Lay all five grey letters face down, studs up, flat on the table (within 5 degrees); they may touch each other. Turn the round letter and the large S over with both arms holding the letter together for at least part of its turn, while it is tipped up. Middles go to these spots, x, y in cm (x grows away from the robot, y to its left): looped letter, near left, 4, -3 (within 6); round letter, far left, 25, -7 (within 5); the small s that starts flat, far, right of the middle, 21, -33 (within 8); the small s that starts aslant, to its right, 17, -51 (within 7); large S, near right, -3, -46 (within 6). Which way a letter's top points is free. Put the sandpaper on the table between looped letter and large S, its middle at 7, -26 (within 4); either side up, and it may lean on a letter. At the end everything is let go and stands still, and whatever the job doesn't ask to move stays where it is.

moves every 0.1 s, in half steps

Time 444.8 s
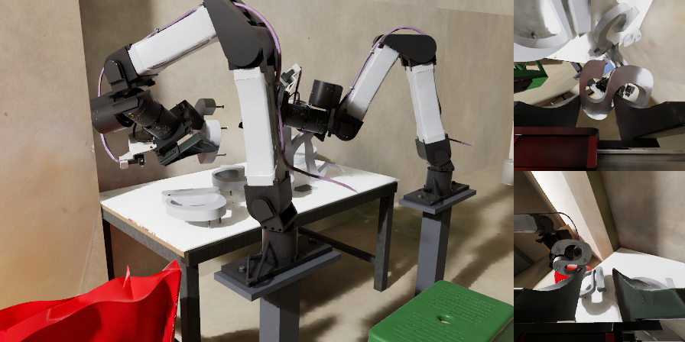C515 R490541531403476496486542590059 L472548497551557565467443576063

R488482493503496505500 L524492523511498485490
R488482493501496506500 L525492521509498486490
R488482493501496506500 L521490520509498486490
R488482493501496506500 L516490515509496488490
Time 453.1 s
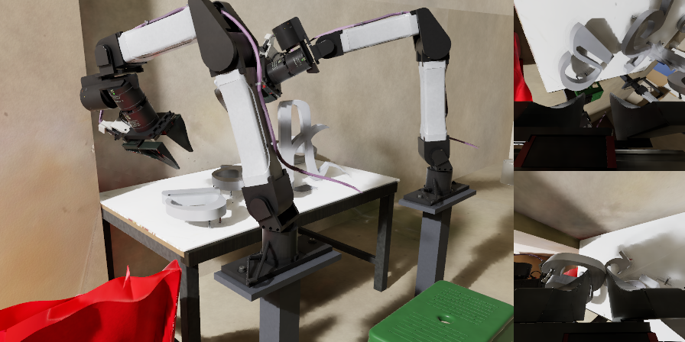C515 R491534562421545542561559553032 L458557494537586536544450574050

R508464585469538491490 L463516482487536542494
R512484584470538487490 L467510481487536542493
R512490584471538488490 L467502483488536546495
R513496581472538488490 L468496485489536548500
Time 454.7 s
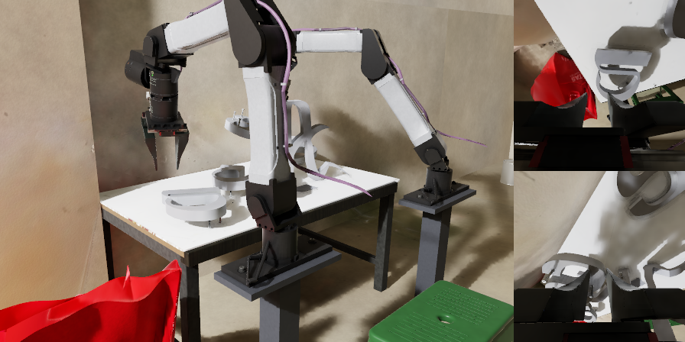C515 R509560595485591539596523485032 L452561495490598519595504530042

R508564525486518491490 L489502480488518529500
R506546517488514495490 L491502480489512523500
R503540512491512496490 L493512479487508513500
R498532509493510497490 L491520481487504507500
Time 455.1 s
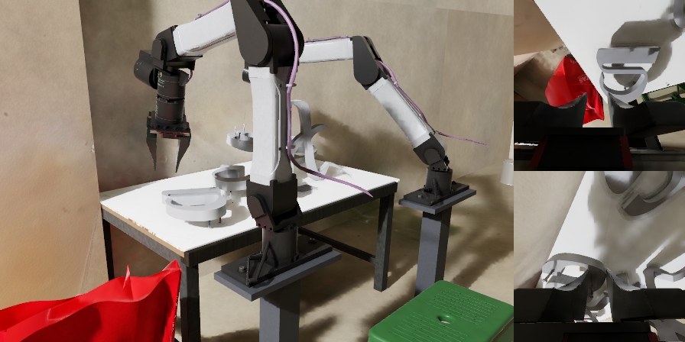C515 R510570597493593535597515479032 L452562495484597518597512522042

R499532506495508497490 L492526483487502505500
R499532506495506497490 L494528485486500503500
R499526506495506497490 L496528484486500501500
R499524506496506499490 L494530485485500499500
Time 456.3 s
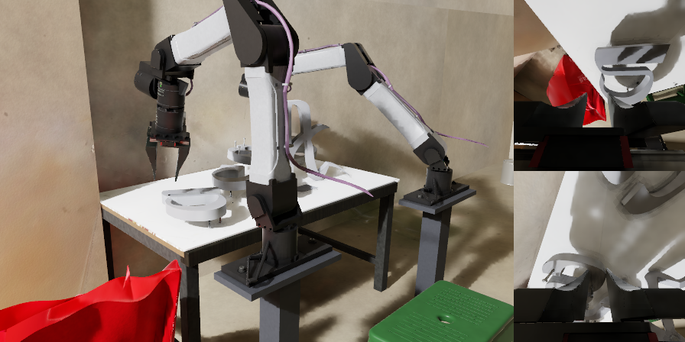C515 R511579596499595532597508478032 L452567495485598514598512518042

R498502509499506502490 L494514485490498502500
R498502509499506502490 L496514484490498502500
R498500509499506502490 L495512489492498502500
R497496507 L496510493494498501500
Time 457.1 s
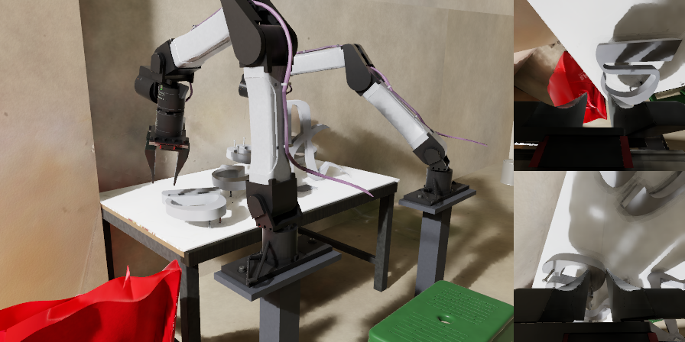C515 R510579597499595531596509475032 L451569493484598510597514518042

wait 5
R501516498499500496490 L501524498494500491500
R505534497496500493490 L505546495486498485500
R507544496496500491490 L506560492483498481500
R507546496496500491490 L506556492483498481500
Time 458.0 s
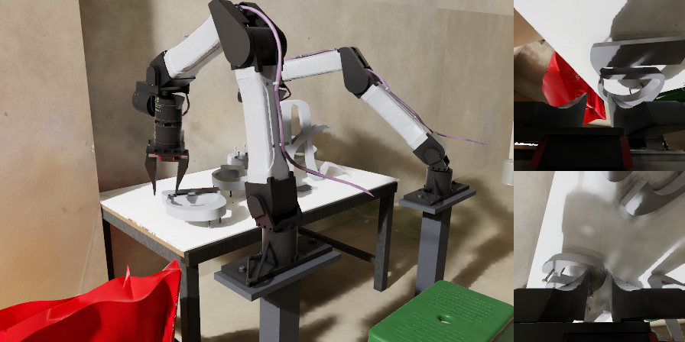C515 R511584597502596529597505475032 L452576492492600502598508517042

R507538496496500491490 L506542492487498487500
R507534496496500493490 L506536492489500488500
R505528497499500494490 L505524495492500492500
R505518497 L503520495494500491500
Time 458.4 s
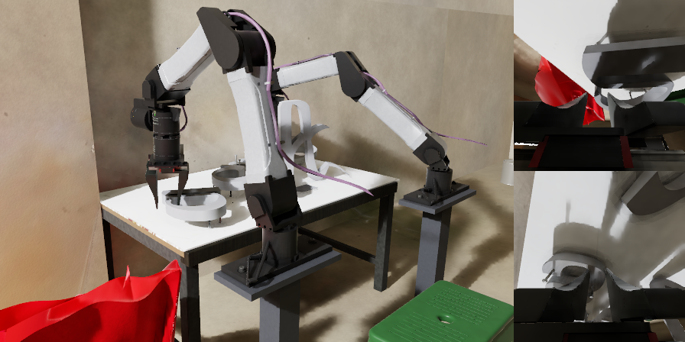C515 R512588597506596527597501475032 L453583491498600496598503517042

R503512497 L501510496497500495500
R503512497
R505512497
R505512497
R505512497
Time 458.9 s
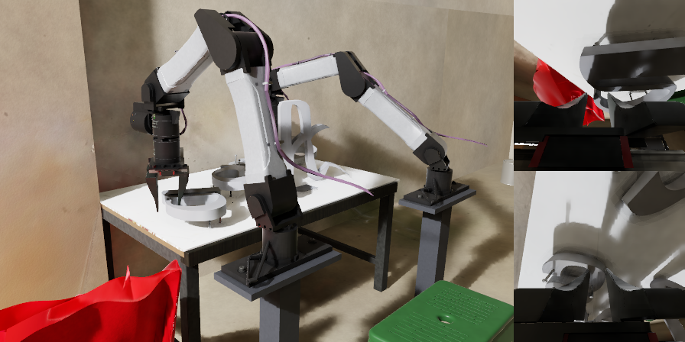C515 R512589597506596528597502475032 L453584491499600495599502517042

R505512497
R505508497
R503504497 L499498504
R502502500500500498527 L499498504500500500460
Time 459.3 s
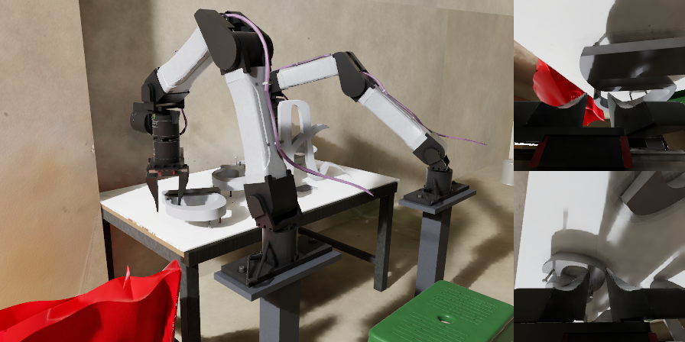C515 R512590596506596527597501475033 L453584491499600495599502517030

R502502500500500498527 L499498504500500500460
R502500500500500498524 L497498503500500500482
L497498503500500500488
L497498503502500501488
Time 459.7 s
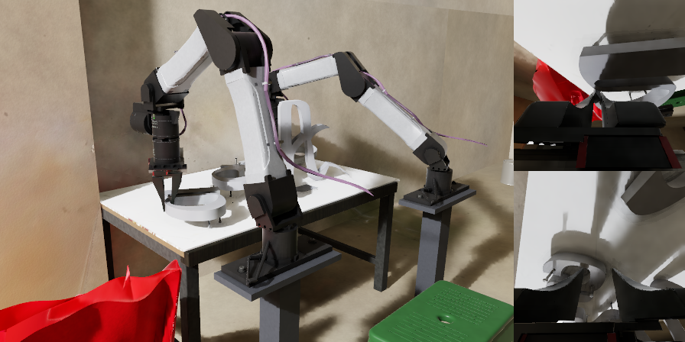C515 R512590596507596527597501475058 L453584491499600495599501517014

L499498502502500501488
hold
R493466506504500507500 L497474505508500506490
R488436509508500515500 L492452510513500513490
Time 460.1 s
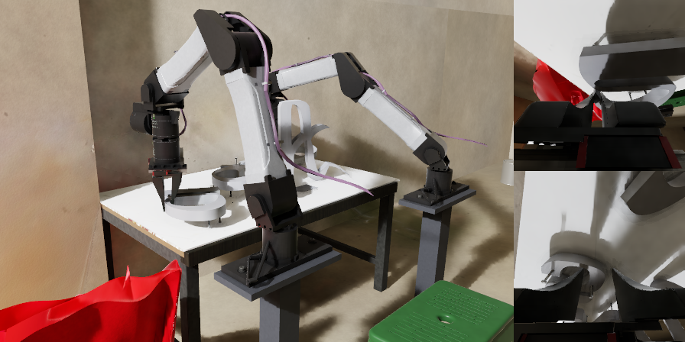C515 R512590596507596527597500475058 L453584491499600495599502517014

R487408505507498521500 L491442512522498513490
R488380501507496529500 L491434514528498514490
R487356499506494534500 L493438516531498509490
R495384497503496528500 L498456509522498505490
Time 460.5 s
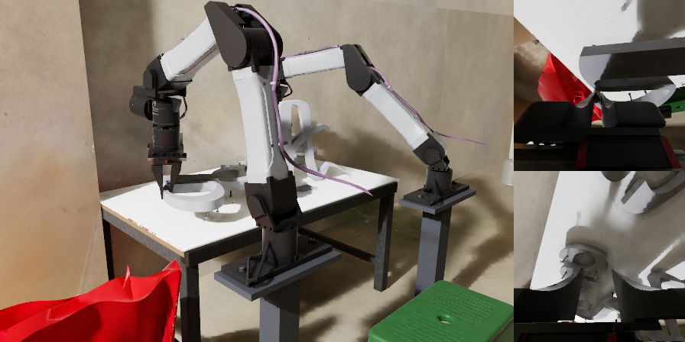C515 R510578597497595530596510475058 L452577493494600505598505518014

R502400491494492526507 L503462512523498501490
R509408486488488526507 L506462515529498499490
R511398479484484528500 L504454518533498498490
R512382474482482535510 L509450522537498499490
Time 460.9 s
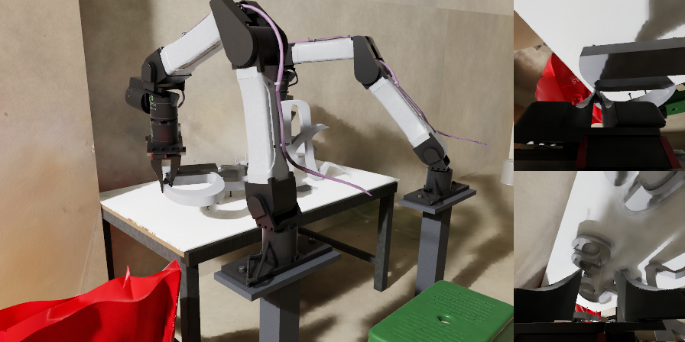C515 R510567596486596525595520476066 L452573494496599514598502520014

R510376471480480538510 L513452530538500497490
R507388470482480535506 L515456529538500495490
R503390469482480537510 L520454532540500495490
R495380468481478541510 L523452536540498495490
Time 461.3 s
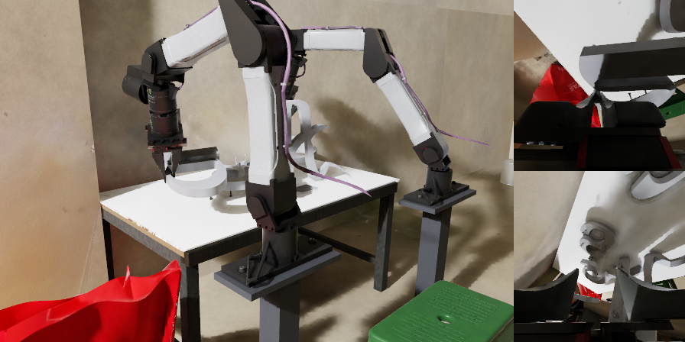C515 R511556594472595513593530478080 L453567497498596529598496520014

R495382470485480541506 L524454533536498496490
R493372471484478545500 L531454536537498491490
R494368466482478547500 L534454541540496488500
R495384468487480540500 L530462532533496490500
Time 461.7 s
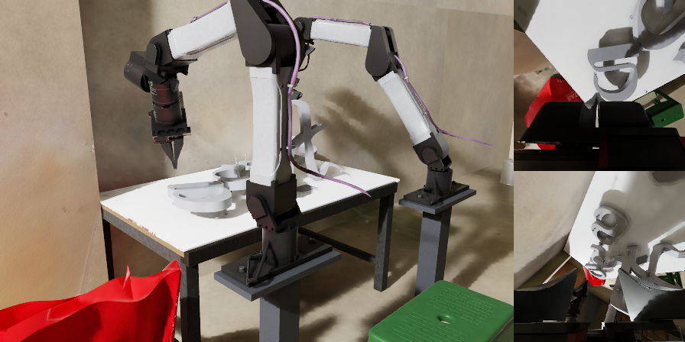C515 R510544592457590503588543479083 L456560503499589545598491519000

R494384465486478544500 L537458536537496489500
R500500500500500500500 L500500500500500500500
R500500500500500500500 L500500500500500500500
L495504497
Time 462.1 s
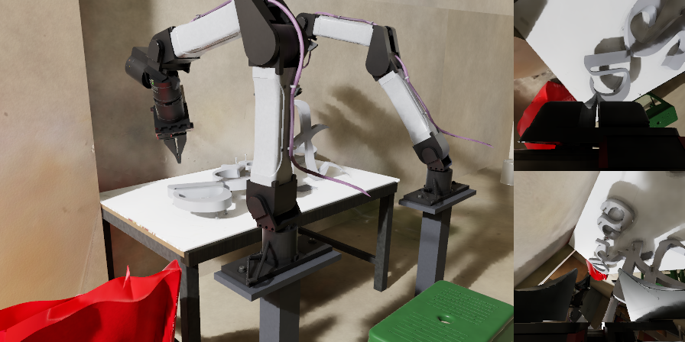C515 R509540592452588500586547479083 L457558505501587550597488520000

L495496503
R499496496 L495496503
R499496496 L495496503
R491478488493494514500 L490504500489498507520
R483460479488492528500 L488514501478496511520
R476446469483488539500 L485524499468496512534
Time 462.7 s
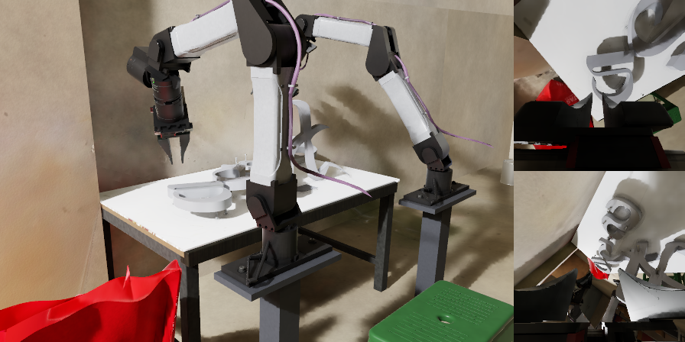C515 R506540592447585497583552480083 L456559506498589545598492520024

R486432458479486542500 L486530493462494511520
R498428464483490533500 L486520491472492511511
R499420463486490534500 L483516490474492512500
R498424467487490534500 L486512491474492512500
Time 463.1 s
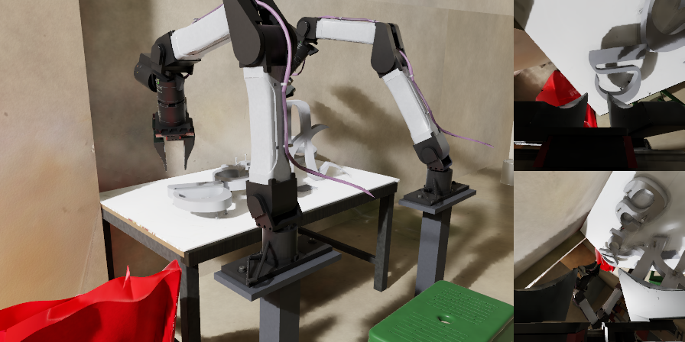C515 R502535588435575488575562479083 L455563506494595531598499521039

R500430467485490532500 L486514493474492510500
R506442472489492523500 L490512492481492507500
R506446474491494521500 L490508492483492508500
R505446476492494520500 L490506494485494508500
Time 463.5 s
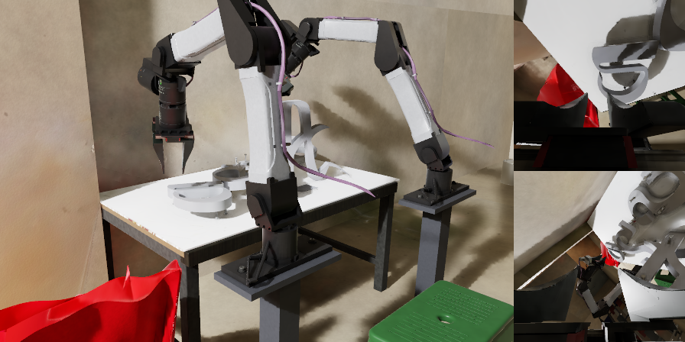C515 R500531586428568483570568477083 L454565505491597521597504523039

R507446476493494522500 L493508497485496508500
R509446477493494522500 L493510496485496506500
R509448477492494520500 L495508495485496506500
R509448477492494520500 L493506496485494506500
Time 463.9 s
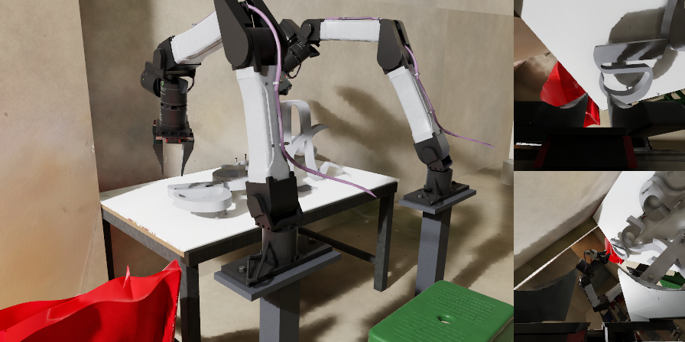C515 R499529584424561479565572476083 L453567505489598515597507523039

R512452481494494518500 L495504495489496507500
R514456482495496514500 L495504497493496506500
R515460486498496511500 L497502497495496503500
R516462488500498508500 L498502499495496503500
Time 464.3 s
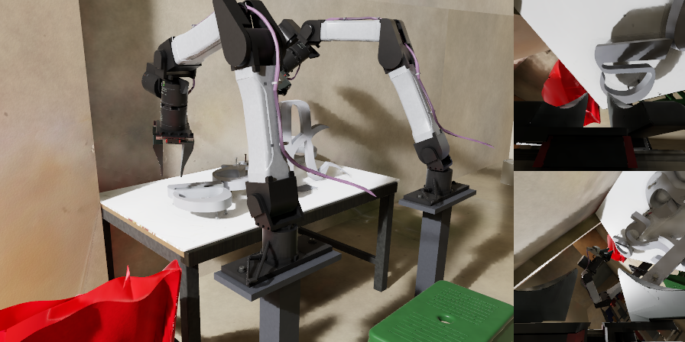C515 R498527583422559477563573475083 L453567505488598512597509523039

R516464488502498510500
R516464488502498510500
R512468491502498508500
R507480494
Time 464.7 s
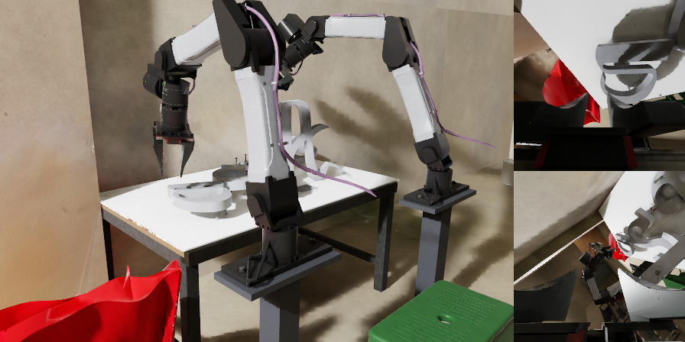C515 R500523582420556477560576476083 L453568505487599511597511524039

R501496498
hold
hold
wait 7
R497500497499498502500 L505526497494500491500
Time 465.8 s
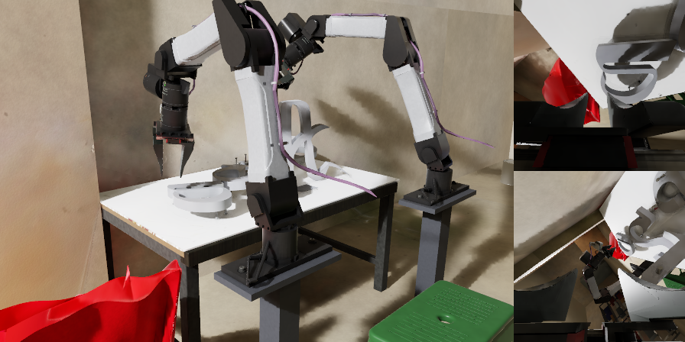C515 R500522582420555477560576476083 L453568505487599510596511524039

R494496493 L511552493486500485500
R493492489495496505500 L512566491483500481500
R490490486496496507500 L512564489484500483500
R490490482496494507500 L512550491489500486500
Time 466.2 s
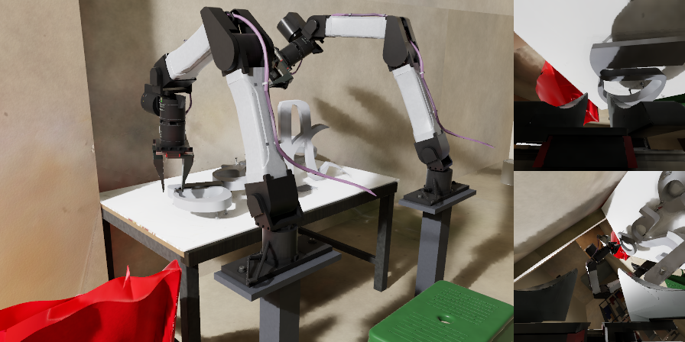C515 R499521582419553476558578475083 L453578504495600500597505523039

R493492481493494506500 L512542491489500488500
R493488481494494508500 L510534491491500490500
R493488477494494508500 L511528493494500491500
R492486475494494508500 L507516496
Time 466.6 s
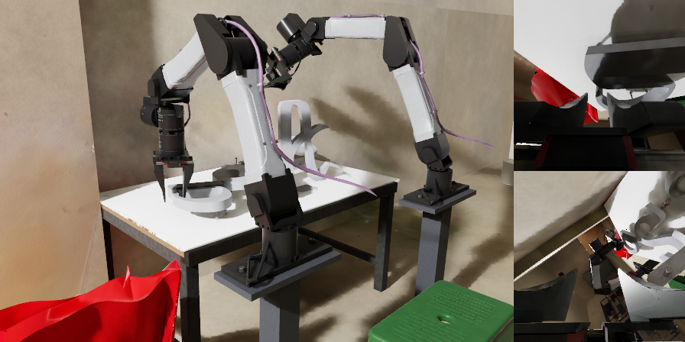C515 R498521581418550474556579474083 L454583503499600496597502523039

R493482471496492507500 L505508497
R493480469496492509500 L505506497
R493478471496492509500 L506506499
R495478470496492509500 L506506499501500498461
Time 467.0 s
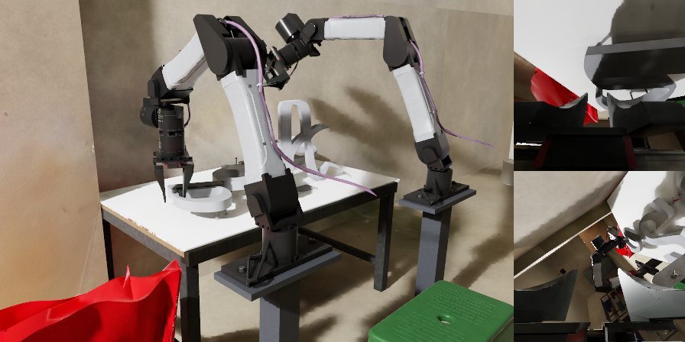C515 R497519579416547471554580474083 L454583503499600495597502523029

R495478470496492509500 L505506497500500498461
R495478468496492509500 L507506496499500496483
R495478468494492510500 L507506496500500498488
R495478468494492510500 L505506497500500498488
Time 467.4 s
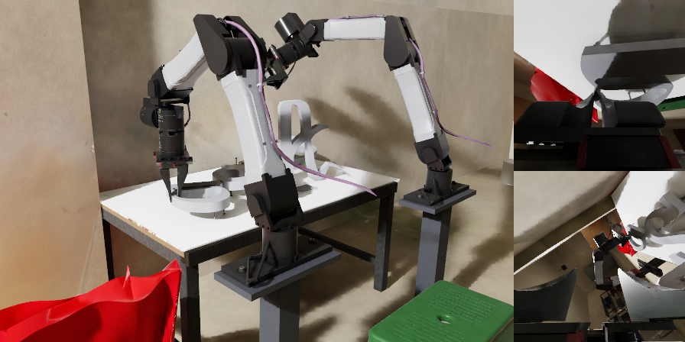C515 R495517577415542468551582474083 L454583503499600495597502523014

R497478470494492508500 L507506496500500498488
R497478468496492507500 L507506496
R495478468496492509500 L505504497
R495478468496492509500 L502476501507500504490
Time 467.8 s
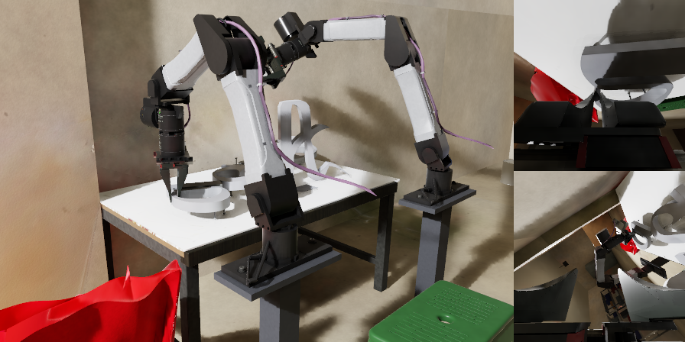C515 R494515575414538465548583473083 L454583503499600495597502523014

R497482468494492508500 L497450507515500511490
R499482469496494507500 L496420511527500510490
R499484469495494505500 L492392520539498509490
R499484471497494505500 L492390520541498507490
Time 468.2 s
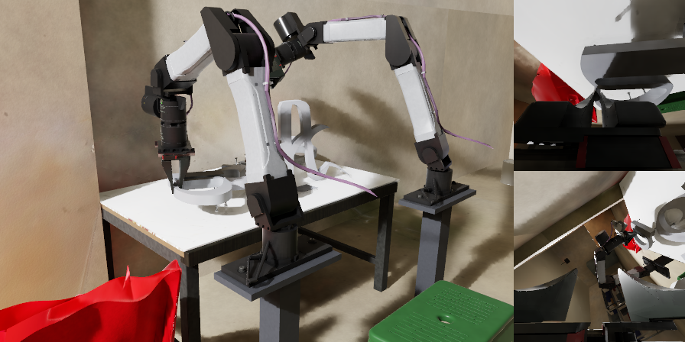C515 R493514573414535463547584472083 L455576504497600505597502524014

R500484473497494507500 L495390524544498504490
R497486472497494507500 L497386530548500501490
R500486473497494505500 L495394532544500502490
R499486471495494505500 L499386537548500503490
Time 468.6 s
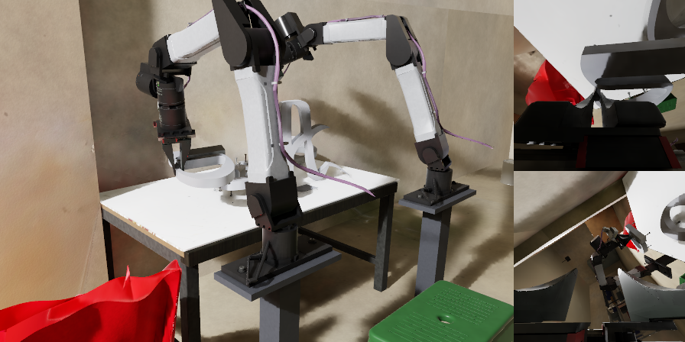C515 R492514571414533462545585472083 L457565505500598520596495526014

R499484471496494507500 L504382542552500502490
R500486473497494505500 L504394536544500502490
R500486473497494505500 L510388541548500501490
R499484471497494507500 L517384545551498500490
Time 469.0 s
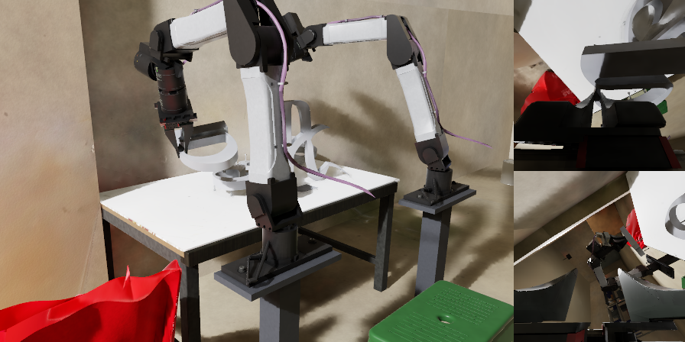C515 R492513570413530460543585471083 L459555509503593536596487524014

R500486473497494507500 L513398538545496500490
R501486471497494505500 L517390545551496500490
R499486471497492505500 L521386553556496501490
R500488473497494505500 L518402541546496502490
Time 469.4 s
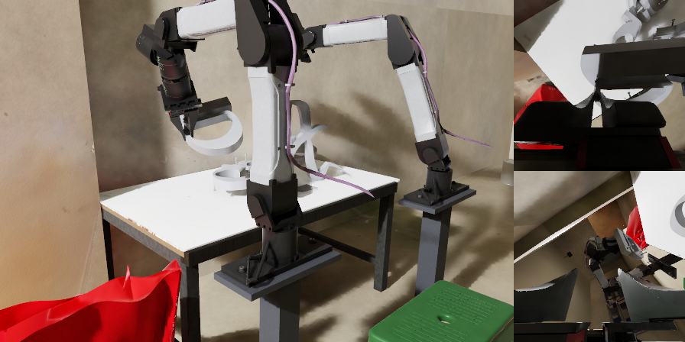C515 R491512568413528458542586471083 L461545515503584554596482523014

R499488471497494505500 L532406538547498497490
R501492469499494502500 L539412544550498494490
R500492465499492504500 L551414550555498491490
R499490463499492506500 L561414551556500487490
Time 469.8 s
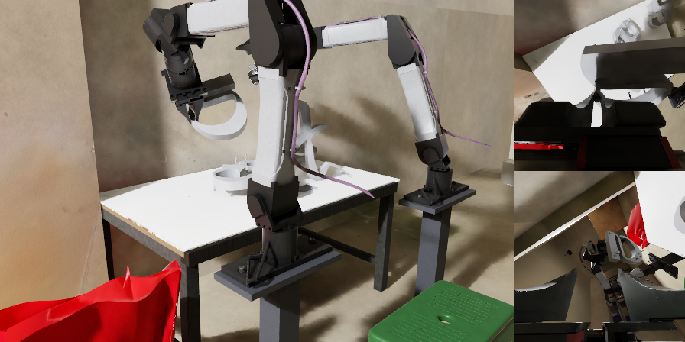C515 R490512565414526456541586471083 L464536522501568573595477520014

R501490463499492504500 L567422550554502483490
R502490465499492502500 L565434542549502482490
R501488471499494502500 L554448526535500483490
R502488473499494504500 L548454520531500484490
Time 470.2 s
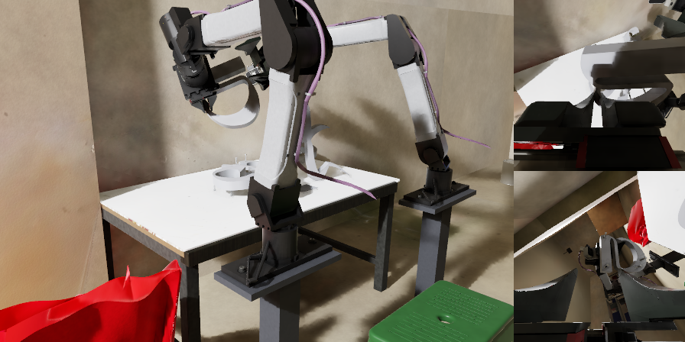C515 R490512563415525454541586471083 L471532529505550586594468514014

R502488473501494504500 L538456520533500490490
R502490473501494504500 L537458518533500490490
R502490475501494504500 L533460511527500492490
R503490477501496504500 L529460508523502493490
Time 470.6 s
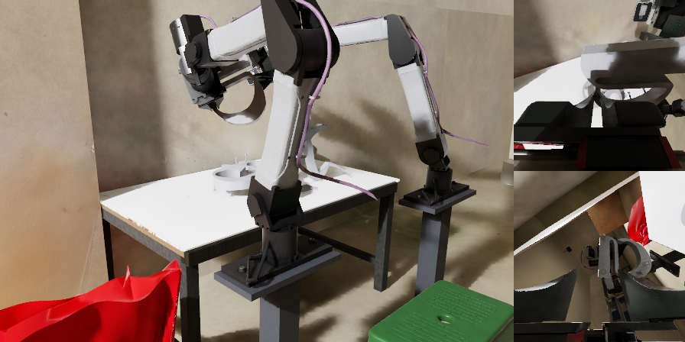C515 R490512561415525453541587471083 L474531533505538592592463510014

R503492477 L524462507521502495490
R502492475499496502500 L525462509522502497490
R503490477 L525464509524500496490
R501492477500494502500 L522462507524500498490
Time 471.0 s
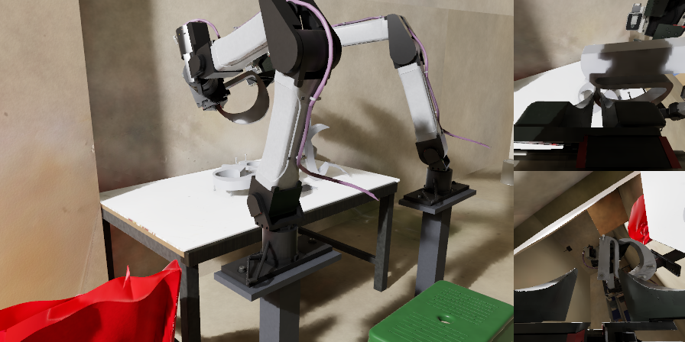C515 R489512560415524452541586471083 L477531535506529595591460506014

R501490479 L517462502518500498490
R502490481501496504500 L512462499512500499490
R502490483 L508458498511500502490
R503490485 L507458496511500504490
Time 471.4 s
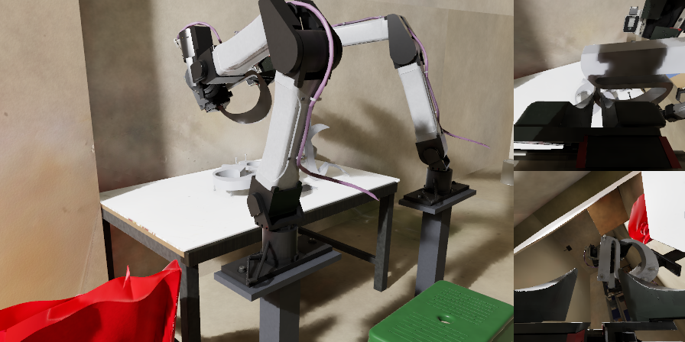C515 R489511559416524452541586471083 L478532536507528596590457506014

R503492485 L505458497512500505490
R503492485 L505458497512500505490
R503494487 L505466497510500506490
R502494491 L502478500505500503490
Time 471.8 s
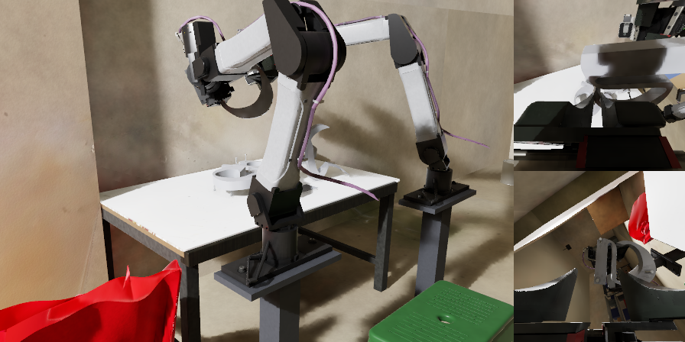C515 R490511557416523451540587472083 L479528535506524597591458504014

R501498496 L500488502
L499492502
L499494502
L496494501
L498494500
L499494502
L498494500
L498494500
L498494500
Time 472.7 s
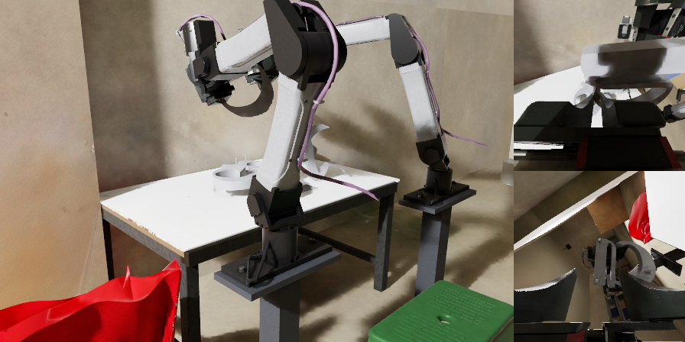C515 R490510557416523451540587472083 L479527535507523597591459504014

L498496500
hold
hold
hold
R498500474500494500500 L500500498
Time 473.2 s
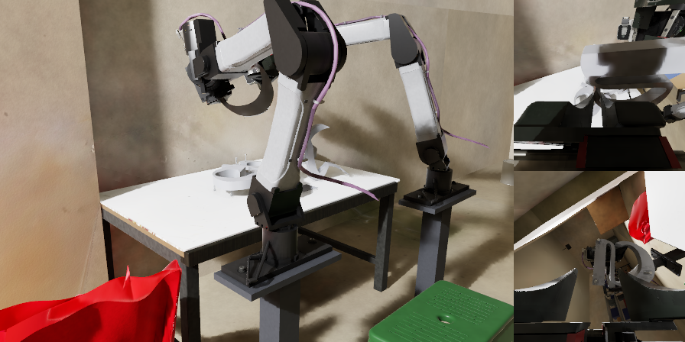C515 R490510557416523451540587472083 L479527535507523597591459504014

R495500452500488500500 L501500496500496498490
R495500452500488500500 L501498496
R496500458500490500500
R497500468500492500500
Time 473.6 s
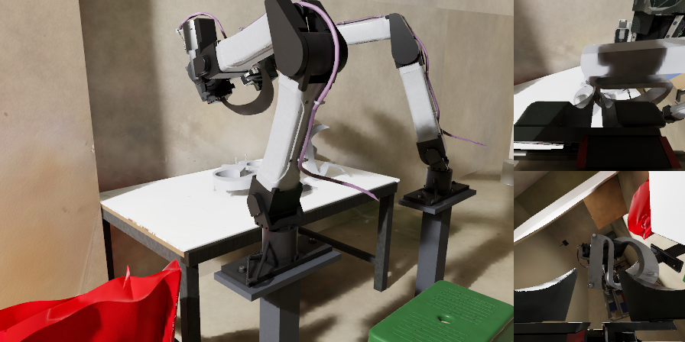C515 R489510549420523445542587474083 L479526535506523597591458504014

R497500468500494500500
R499500478
R498500482500496500500
R499498486 L500504500
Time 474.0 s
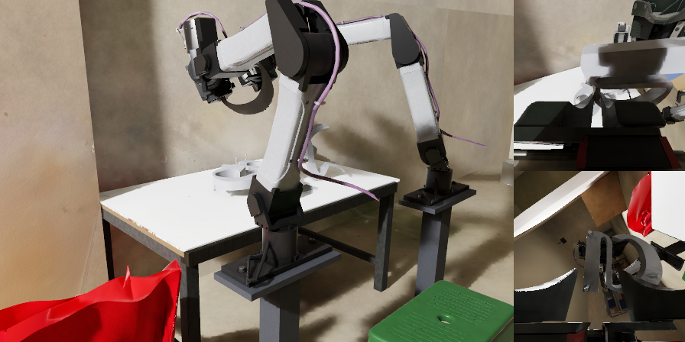C515 R489511544421523442543587476083 L479526535505523597591458505014

R498498484502496500500 L500506500
R498498484 L500506500
R500496490 L500506500
R498496492502498501500 L500506500
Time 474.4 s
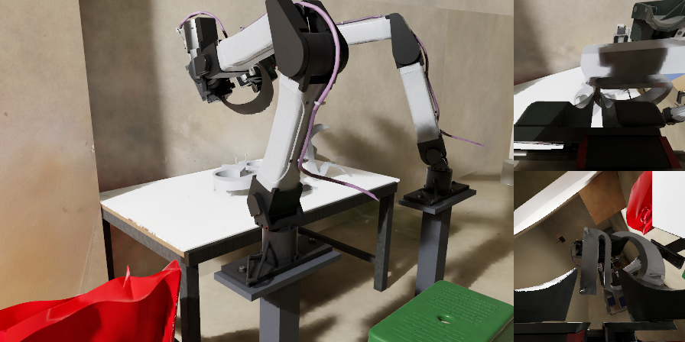C515 R489511541423523441544587476083 L479525535505523597591458505014

R498496490 L502506500
R498496490 L502506500
R499496494 L500506500
R498496500 L500506498
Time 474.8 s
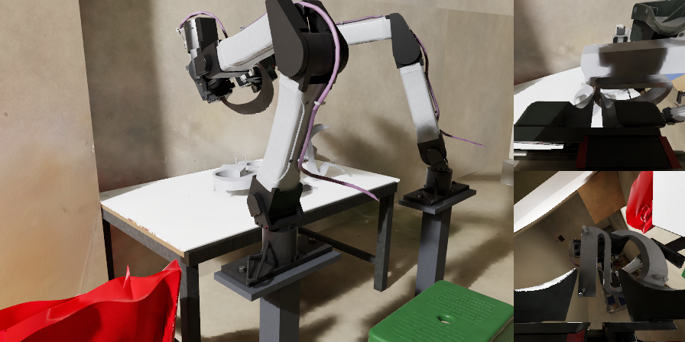C515 R489511540424523440545587477083 L479525535505523597591458505014

R499496504 L500506498
R499496504 L500506498
R499496504502500501460 L500506498
R499496504502500501460 L500506498
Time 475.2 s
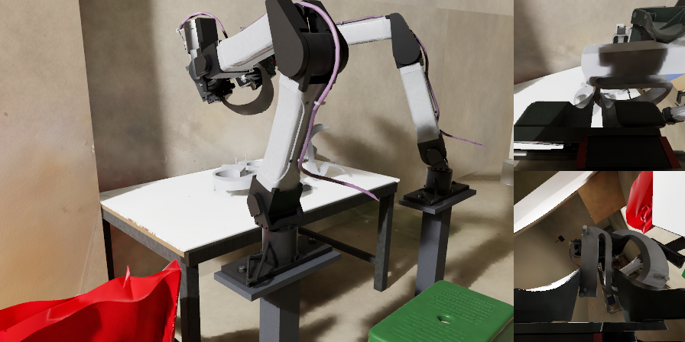C515 R489511540424523440545586477063 L479526535505523597591458505014

R499496502503500503460
R499496502503500503460
R499496502503500503460
R499496502501500504460
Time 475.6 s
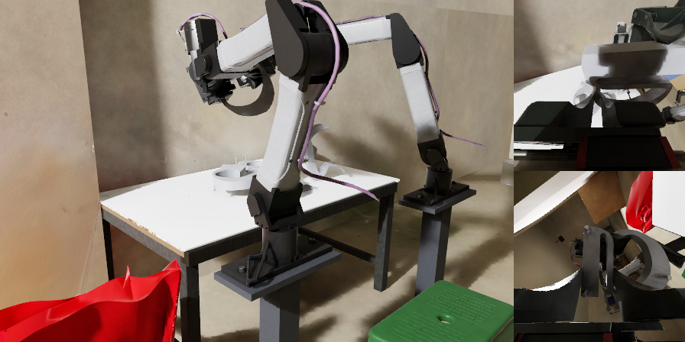C515 R489511540424523440545587477060 L479526535505523597591458505014

R499496502
R499496502
hold
hold
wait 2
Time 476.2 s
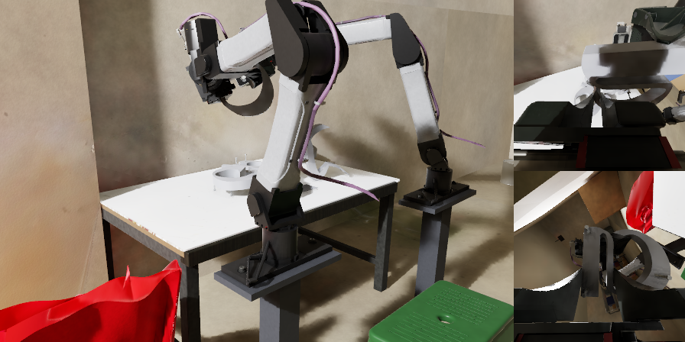C515 R488511540423523440544587478060 L479526535505523597591459505014

hold
R498498492516500498490 L503502503514500499490
R499496486532500497490 L504502507530502497490
R495498481543500498490 L504504507538500495490
R493510477547498499490 L499514504537498493490
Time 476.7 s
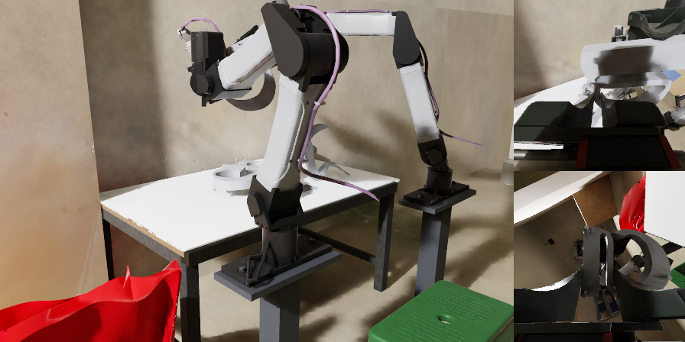C515 R490506538423533446544590492060 L480522536506499600592461494014

R487524478549498497490 L497526507535498490490
R481534482550502494490 L493536512530500487490
R480538492534502496490 L490540511513500485490
R482536500519502495490 L492538508499498486490
